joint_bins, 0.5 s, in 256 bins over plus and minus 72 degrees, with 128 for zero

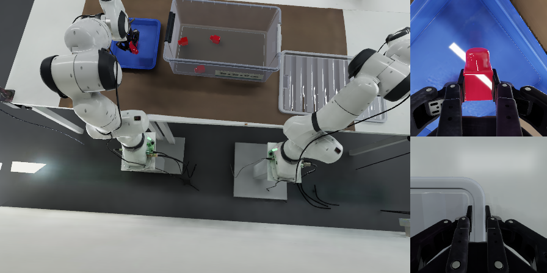R joints -34 35 -17 -94 29 137 -64, 522 -928 20, 26 -1 -97, -3 -100 0, 21. L joints 7 -6 -5 -138 -2 134 139, 479 473 86, 1 1 -100, -75 66 0, 32. Camera -277 30 1180, 26 1 -97, 8 -100 1

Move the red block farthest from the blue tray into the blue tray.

128 128 128 128 128 128 128 1 128 136 128 126 128 138 128 1
